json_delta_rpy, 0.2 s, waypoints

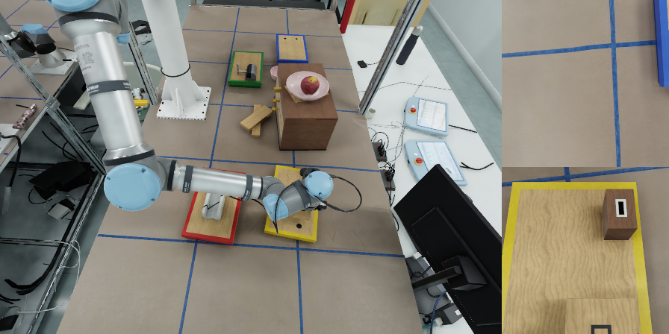R 603 -679 109, 5 26 -97, 99 -15 1, 61. L 458 829 232, -5 10 -99, -7 -99 -10, 88. Camera 415 -1131 1006, -2 57 -82, 100 5 1

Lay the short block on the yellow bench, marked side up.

{"right": {"position": {"x": 0.0, "y": 2.0, "z": -12.7}, "rotation": {"roll": 0.0, "pitch": 0.1, "yaw": 0.1}, "grip": 0.23}}
